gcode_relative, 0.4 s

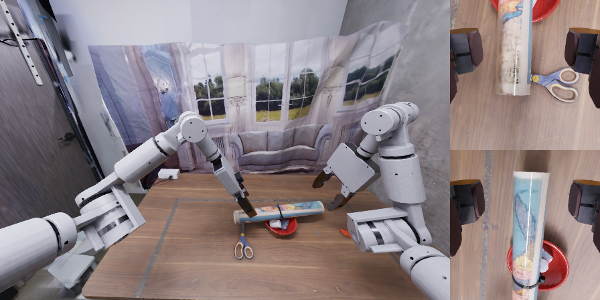R 588 -486 182, 27 3 -96, -95 -12 -27, 101. L 545 -118 186, 6 -49 -87, -99 -12 0, 101. Base. Camera 49 -3 717, 89 -2 -46, -2 -100 0

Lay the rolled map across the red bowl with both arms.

M2
